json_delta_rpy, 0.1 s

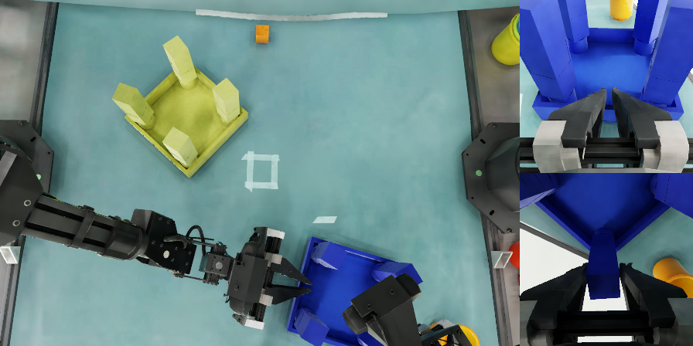R -272 -183 112, 1 0 -100, 50 -86 1, 31. L -185 -72 41, -22 -92 -33, -97 24 0, 5. Camera -131 7 668, 21 -1 -98, 0 -100 1

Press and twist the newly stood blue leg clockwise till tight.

{"right": {"rotation": {"roll": 0.1, "pitch": 0.2, "yaw": -1.4}, "grip": 0.29}, "left": {"position": {"x": 0.4, "y": -0.2, "z": 0.1}, "rotation": {"roll": 0.1, "pitch": -0.3, "yaw": -0.1}}}
